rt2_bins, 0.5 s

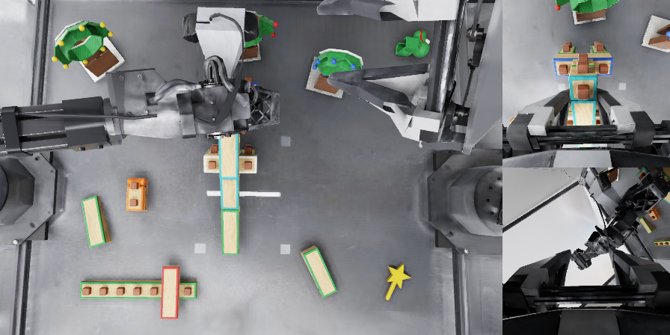R 114 -79 451, 26 82 -51, -57 -30 -77, 56. L 144 24 155, 28 0 -96, 1 -100 0, 31. Camera -7 -11 712, 9 -1 -100, 2 -100 1

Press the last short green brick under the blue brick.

0 128 128 128 128 128 128 0 137 128 121 129 144 128 255
